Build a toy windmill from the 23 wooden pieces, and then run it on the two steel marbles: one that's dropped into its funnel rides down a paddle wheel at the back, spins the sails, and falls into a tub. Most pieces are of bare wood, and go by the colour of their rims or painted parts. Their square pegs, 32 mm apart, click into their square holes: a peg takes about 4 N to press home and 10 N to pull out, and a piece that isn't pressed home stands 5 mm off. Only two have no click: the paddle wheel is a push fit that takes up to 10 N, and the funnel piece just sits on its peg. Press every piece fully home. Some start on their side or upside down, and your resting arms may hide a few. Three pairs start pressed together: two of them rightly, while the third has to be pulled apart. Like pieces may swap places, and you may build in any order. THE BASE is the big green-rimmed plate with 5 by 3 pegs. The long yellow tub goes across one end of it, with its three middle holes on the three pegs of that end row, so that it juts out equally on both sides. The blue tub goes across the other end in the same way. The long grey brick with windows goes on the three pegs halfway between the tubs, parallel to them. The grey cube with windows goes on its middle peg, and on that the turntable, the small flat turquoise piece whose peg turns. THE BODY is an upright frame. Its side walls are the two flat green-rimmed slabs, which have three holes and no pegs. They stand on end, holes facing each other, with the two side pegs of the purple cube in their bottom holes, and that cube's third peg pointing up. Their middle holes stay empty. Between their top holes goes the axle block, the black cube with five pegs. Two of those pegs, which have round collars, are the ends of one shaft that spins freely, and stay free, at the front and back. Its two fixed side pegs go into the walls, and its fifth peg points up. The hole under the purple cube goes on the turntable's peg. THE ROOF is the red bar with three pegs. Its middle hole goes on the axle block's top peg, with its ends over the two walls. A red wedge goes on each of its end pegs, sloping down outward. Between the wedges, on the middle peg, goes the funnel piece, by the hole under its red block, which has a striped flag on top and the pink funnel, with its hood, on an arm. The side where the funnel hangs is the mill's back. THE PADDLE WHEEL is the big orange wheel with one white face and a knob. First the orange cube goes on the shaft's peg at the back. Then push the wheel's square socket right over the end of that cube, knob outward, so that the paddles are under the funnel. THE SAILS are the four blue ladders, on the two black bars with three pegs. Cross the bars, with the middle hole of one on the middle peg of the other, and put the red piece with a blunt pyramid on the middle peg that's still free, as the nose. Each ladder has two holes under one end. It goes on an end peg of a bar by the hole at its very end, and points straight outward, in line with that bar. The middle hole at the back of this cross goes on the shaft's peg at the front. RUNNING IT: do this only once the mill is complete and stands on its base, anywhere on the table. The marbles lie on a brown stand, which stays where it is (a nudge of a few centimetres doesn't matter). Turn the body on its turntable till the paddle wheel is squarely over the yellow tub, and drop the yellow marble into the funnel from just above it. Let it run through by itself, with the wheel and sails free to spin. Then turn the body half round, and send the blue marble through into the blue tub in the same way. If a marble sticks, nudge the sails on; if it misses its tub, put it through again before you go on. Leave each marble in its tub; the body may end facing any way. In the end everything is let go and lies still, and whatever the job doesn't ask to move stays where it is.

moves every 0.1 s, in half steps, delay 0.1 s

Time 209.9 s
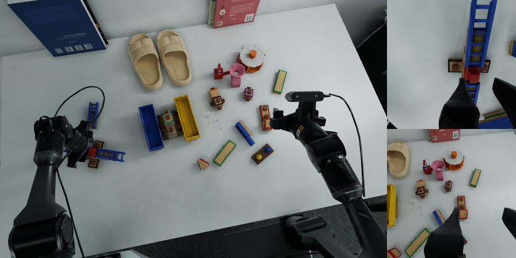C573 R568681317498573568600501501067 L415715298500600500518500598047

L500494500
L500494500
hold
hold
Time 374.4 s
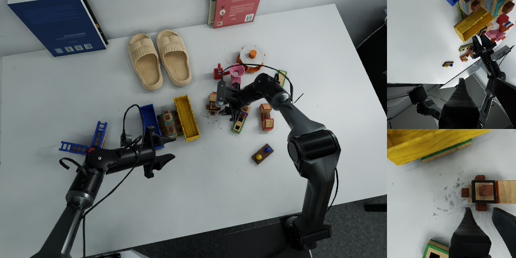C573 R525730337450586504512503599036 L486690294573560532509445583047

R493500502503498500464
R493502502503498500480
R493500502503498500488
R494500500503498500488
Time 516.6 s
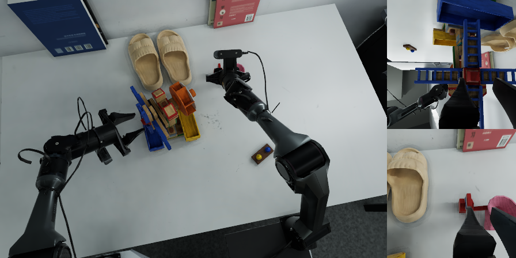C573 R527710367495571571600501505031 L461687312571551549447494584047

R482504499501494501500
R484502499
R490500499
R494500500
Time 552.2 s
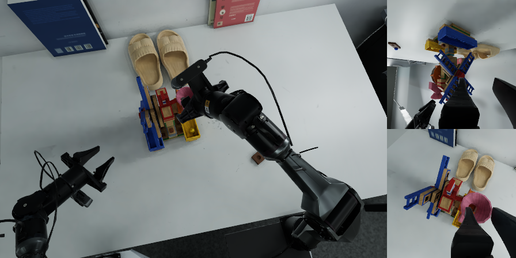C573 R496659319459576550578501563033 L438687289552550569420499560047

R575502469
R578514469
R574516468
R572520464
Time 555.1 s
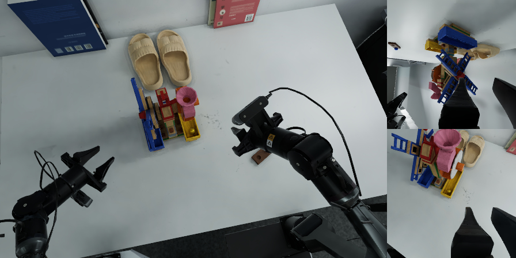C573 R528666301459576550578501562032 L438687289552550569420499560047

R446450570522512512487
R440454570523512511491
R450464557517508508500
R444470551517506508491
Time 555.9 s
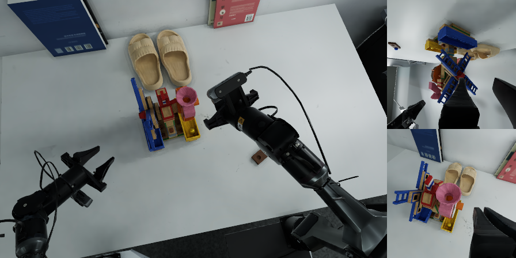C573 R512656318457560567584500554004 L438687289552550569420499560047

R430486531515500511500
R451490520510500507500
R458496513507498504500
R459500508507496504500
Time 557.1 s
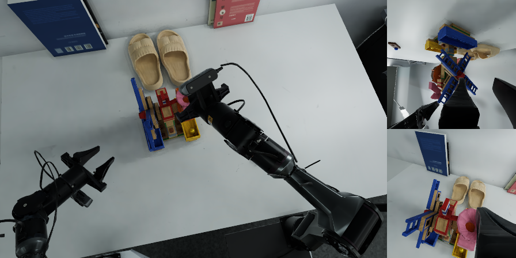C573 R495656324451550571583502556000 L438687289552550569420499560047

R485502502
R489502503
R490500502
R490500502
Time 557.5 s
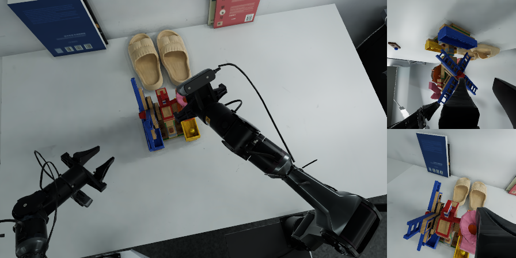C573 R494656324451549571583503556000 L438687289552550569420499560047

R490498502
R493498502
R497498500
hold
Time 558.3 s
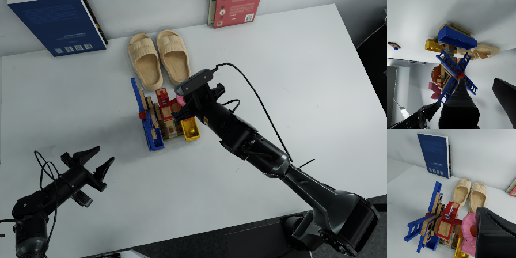C573 R492657325450548572583502556000 L438687289552550569420499560047

R500542492
R501536484
R499528480
R498518470
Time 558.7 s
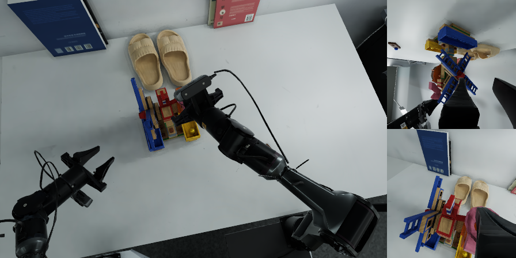C573 R492662324450549572583502556000 L438687289552550569420499560047

R494508462
R489506457
R484506455
R482508458
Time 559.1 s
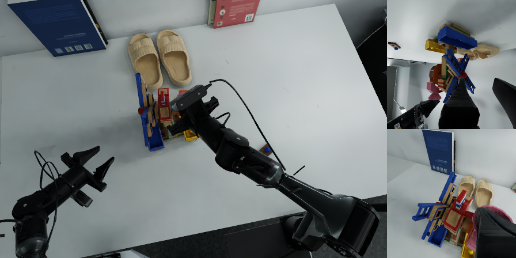C573 R489663319449547572582502557000 L438687289552550569420499560047

R476510461496502496500
R469508469
R464506477
R461508486498504496500
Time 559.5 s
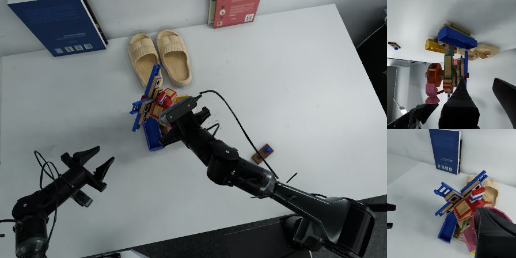C573 R482663311448548571581502558000 L438687289552550569420499560047

R456508492
R456506500
R455504507
R460504517499506499500
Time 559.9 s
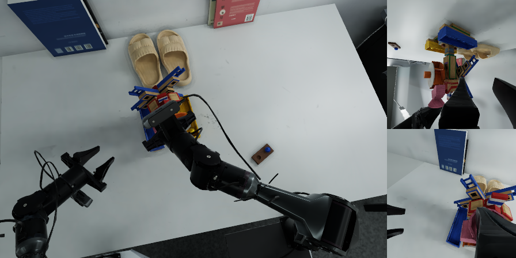C573 R474663309448548571581502558000 L438687289552550569420499560047

R463506525497506497500
R466508531497504497500
R469508534
R474508539
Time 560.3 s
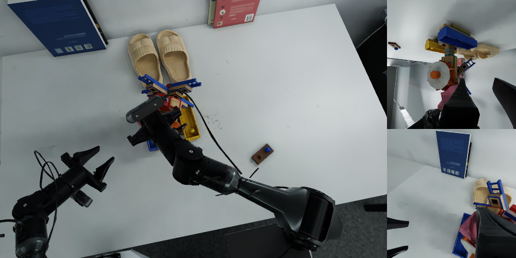C573 R466662313449547572582502557000 L438687289552550569420499560047

R482508549497504494500
R494508536497504494500
R501508534497504494500
R503508532
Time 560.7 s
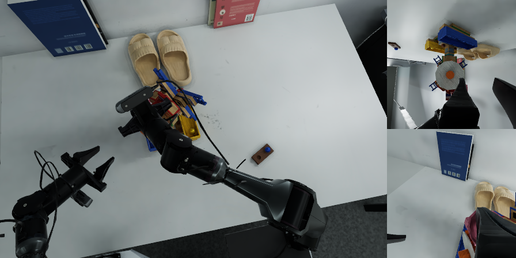C573 R460663319449548571582502558000 L438687289552550569420499560047

R505506532
R508508529
R508508527
R508508524
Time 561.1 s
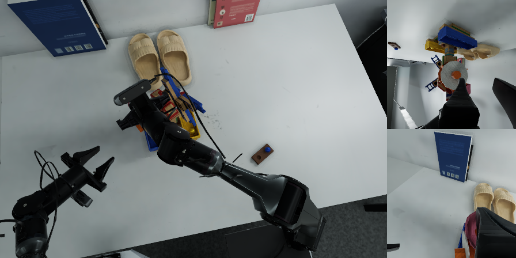C573 R459663323449548572582502557000 L438687289552550569420499560047

R509508519
R511508518
R512508519
R512508522
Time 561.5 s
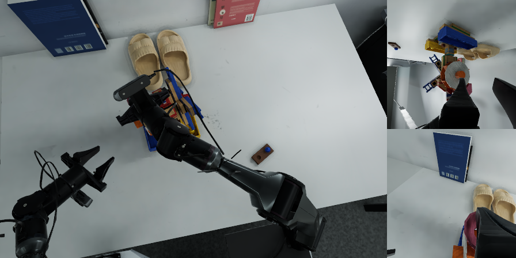C573 R458663325449548571582502557000 L438687289552550569420499560047

R512508519
R512510514
R512510508
R512508505
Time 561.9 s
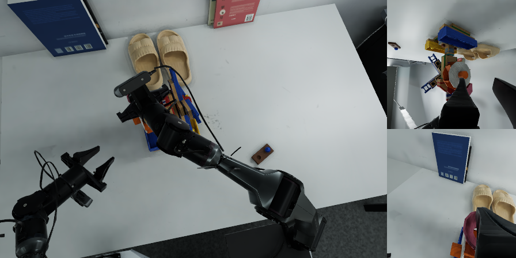C573 R458663328449548571582502557000 L438687289552550569420499560047

R512508505
R512508505
R509508505
R507506504
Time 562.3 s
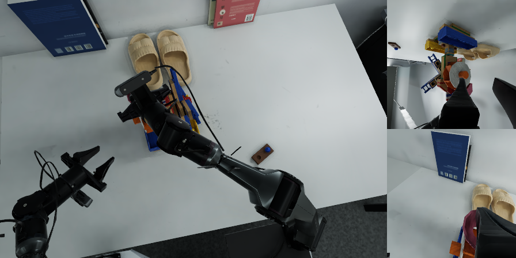C573 R459663328450549571582501557000 L438687289552550569420499560047

R506504503
hold
hold
hold
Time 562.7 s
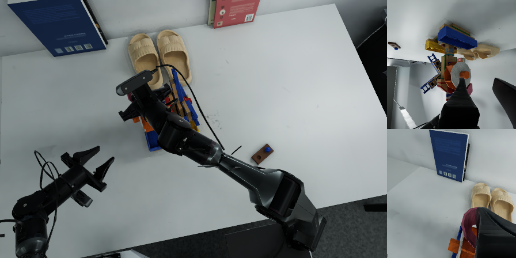C573 R460664328451550571583501556000 L438687289552550569420499560047

R501488490
R501474482501500501500
R501454482
R501434484
R498440487
R494468486
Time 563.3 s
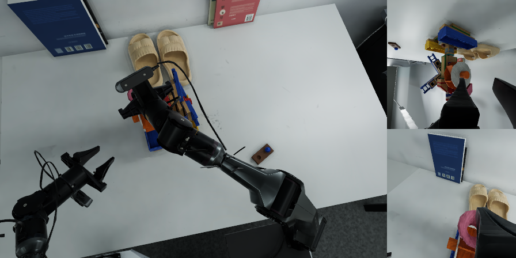C573 R461657328452549572584501555000 L438687289552550569420499560047

R491494489
R490500490
R491498492
R491496492
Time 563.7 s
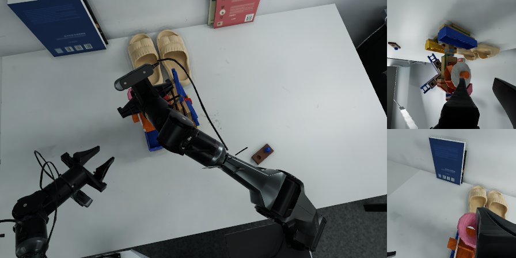C573 R462655327452549572583501555000 L438687289552550569420499560047

R493496493
R493496496
R496498499
hold
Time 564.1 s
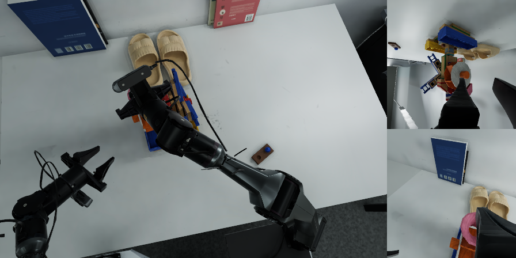C573 R460655327451549572583501556000 L438687289552550569420499560047

hold
hold
R528472529503502503514
R554446556507504507507
R573442565507506504506
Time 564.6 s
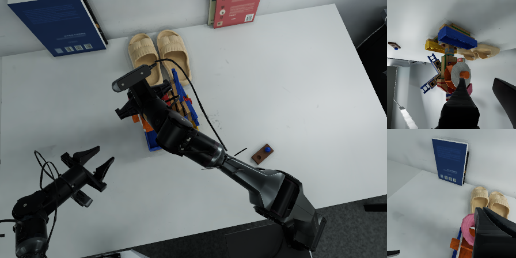C573 R460654327450549572582501557004 L438687289552550569420499560047

R584446565509508503500
R580450552507506501500
R579466541507504498506
R582480538504504496506
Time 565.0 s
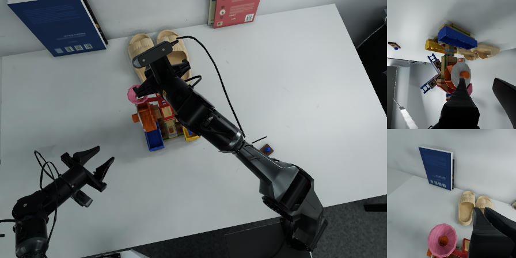C573 R474647338453547575585500553011 L438687289552550569420499560047

R582490535501504493500
R583500528498504493506
R587508521497504492506
R587512518497506492500
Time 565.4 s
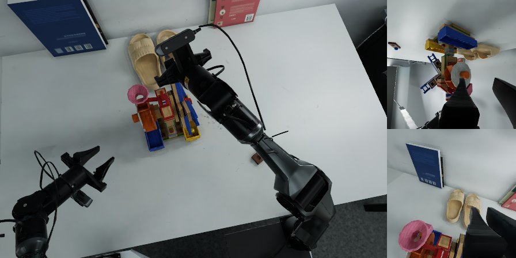C573 R487647343457550575586496551020 L438687289552550569420499560047

R587518513495506490506
R585524508495504490506
R584528504493504490500
R582534500493504490505
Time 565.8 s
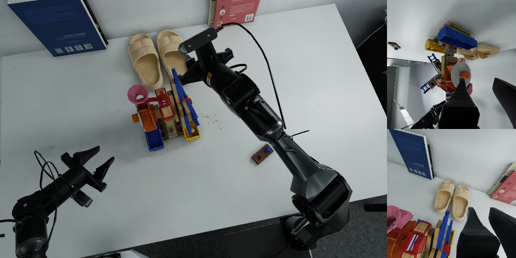C573 R499651345462555575587493549026 L438687289552550569420499560047

R580536493491504492505
R580538490491504492500
R555522494496504496500
R552524491496504496505
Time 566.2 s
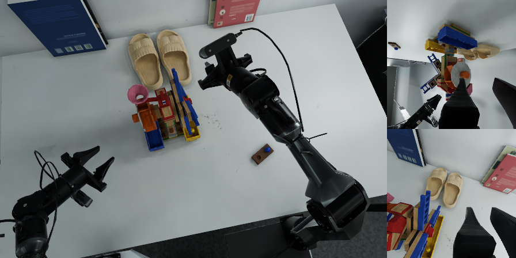C573 R514659344468563571587490548031 L438687289552550569420499560047

R556532487494504495505
R569544482490504493500
R549530488493504496500
R548530484494504497500
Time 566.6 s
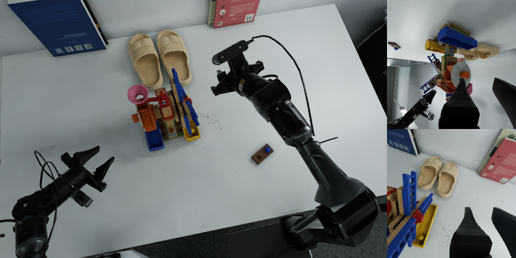C573 R523665341472568568588489547035 L438687289552550569420499560047

R553536478493504496500
R564546475488504495500
R546532483493504496500
R545534479493504496507
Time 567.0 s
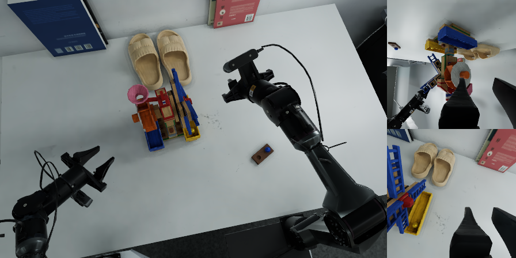C573 R531672338476573564588489546035 L438687289552550569420499560047

R549542471491504497507
R558552467490504496500
R543536477493504499500
R540536475491504497500
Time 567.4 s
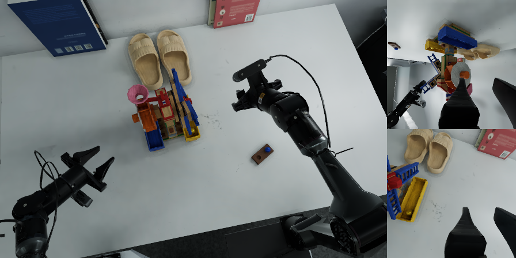C573 R538678333479577560588489546042 L438687289552550569420499560047

R544540470490504499500
R551552463489506498500
R539538473491504497500
R536538470491504497500
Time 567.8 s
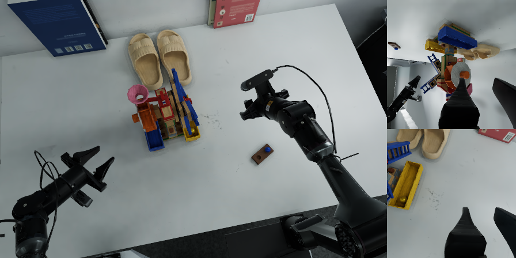C573 R545687327482582554589491545042 L438687289552550569420499560047

R538544465490504499500
R547554456487506499500
R534540469490506499500
R531540466490504499500
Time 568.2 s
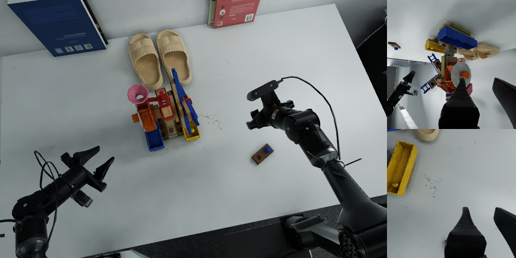C573 R551695321484587547589492544042 L438687289552550569420499560047

R534544461489504500500
R541556450484506499500
R530540465490506499500
R527540462490506499500
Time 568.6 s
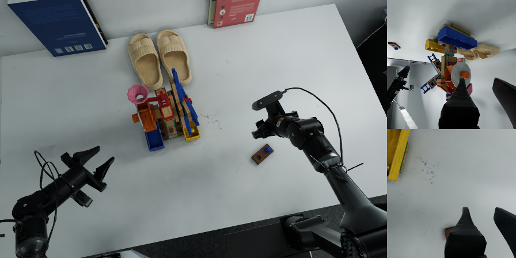C573 R556702314486590540590495543042 L438687289552550569420499560047

R531546455489506500500
R534552449486506500500
R527540459489504500500
R520532467492504500500
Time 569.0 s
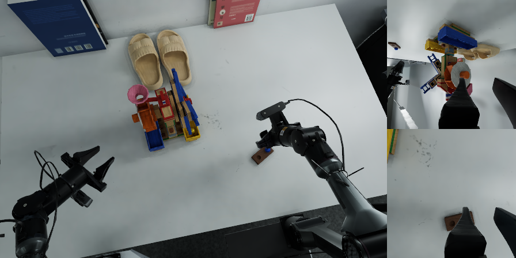C573 R560710307487593533591497542042 L438687289552550569420499560047

R517528470492504500500
R516528468492504500500
R515524473494504500500
R513520477494504500500
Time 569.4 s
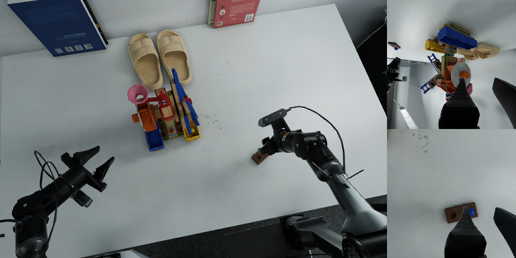C573 R562714303488595529591499541042 L438687289552550569420499560047

R512516481496504502500
R511514483
R511516483497504500500
R509514484497504500500
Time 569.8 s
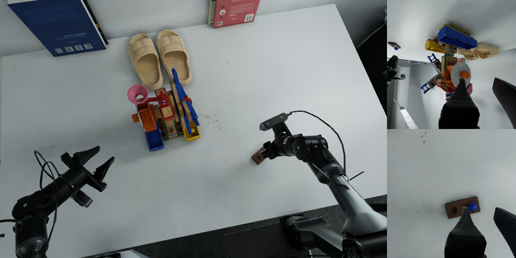C573 R564716299488596525591501541042 L438687289552550569420499560047

R511514485497504500500
R510510490
R507508493
R504504496
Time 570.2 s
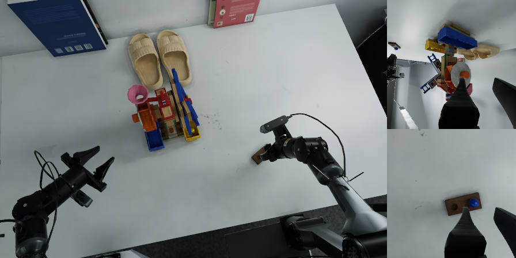C573 R564718297488596524591501541042 L438687289552550569420499560047

R504504496
R504504496
R504504496
R504502496
hold
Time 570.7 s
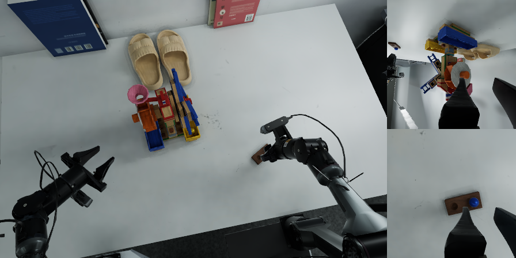C573 R565718297488596524592501540042 L438687289552550569420499560047

hold
hold
hold
R497522503
R496544507
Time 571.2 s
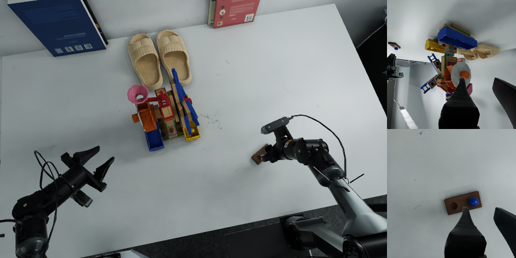C573 R565719297488596524592501539042 L438687289552550569420499560047

R495552509
R493552507497496500500
R493544504
R493538504
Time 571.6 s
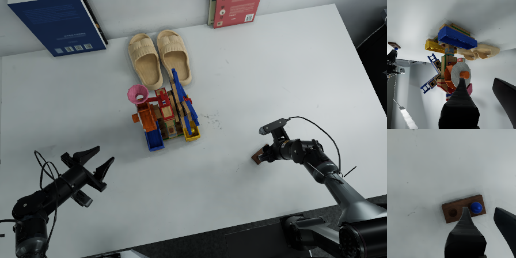C573 R565726298488596525592501538042 L438687289552550569420499560047

R496526502
R496516499
R497510497497498497466
R496508496497498497466
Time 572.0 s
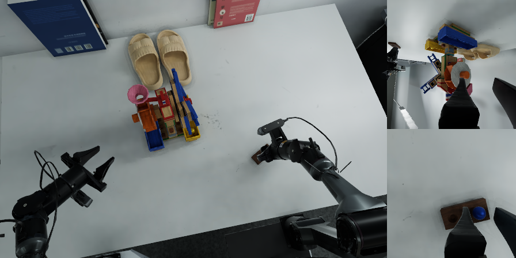C573 R565729299488596525592502539042 L438687289552550569420499560047

R497508497496498499481
R498508496496498499490
R498508496497498497490
R498508496497498497490
R500488497
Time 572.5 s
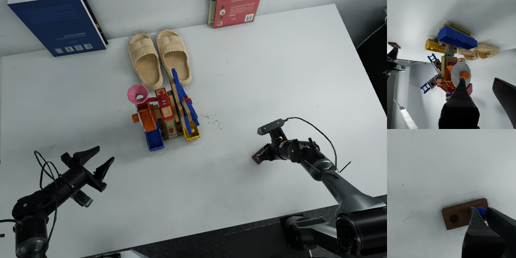C573 R565729299488596525592501538019 L438687289552550569420499560047

R500470497
R500456497
R500442500
R500456503
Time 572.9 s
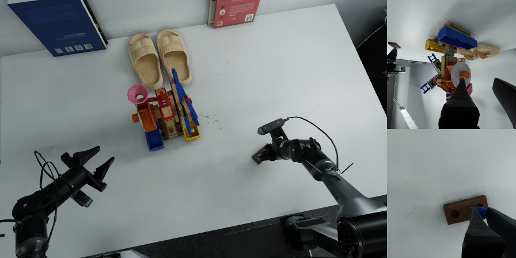C573 R565725298489597523592502539019 L438687289552550569420499560047

R500472503
R500484503
R499488504
R500486506
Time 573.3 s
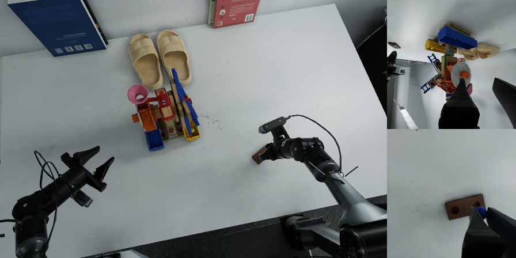C573 R564722298489597522592502539019 L438687289552550569420499560047

R500488506
R499490504
R499494501
hold
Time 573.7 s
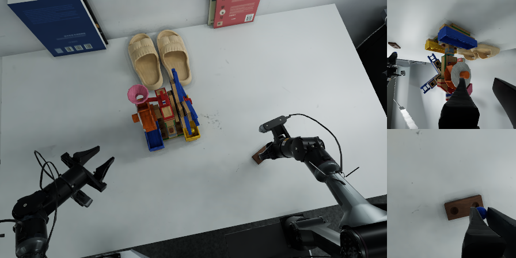C573 R565721299489597523592501539019 L438687289552550569420499560047

hold
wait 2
R484470532510498501490
R468442563520496502490
R458420584527494503490
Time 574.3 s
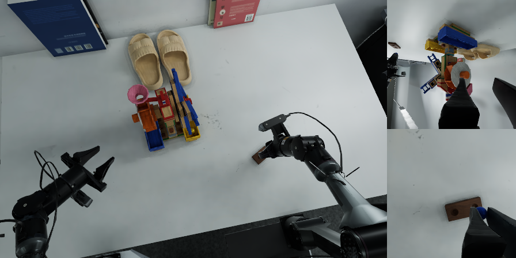C573 R563718301488596526592500540019 L438687289552550569420499560047

R452414587528494502490
R448414580526494502490
R446418575524496503490
R442420571523496505490
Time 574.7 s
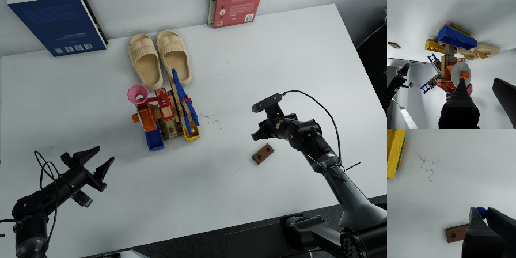C573 R555702316485589542590494543019 L438687289552550569420499560047

R437420570523496505490
R433418566521496504490
R430418563520496505490
R424420558521496506490
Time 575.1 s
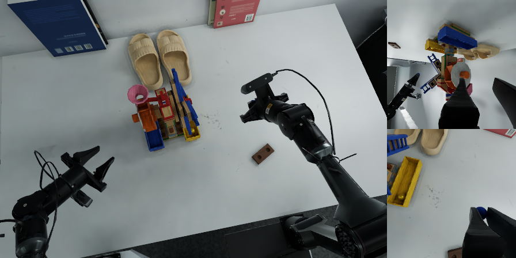C573 R543687328481582554589491545019 L438687289552550569420499560047

R421422555520496508490
R415422550519498509490
R412424547519498509490
R408426540520498511490
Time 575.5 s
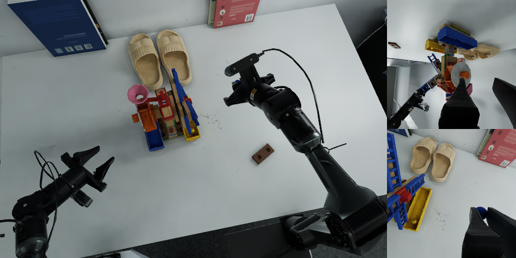C573 R529672337476573564588489546019 L438687289552550569420499560047

R405428534519498512490
R400430528517498514490
R397432522517498514490
R406446513515498514490
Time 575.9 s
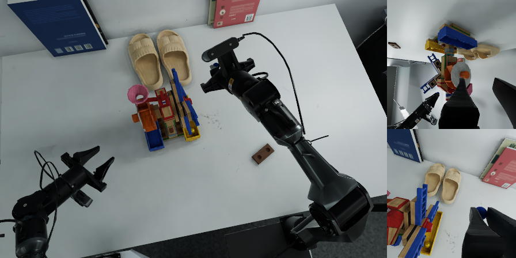C573 R515660342471565570588490546019 L438687289552550569420499560047

R414458507513498512490
R422466504510498512490
R422470498509498511490
R420474491509500511490
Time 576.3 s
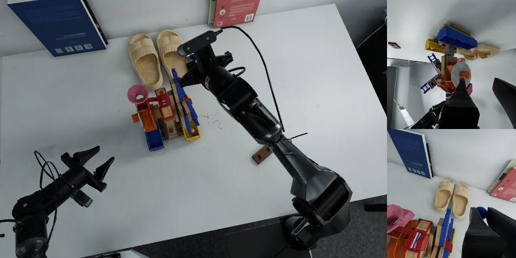C573 R498650343464555575588494547019 L438687289552550569420499560047

R422478487506500511490
R420486480506500511490
R421494476505498510490
R426498474503498508490
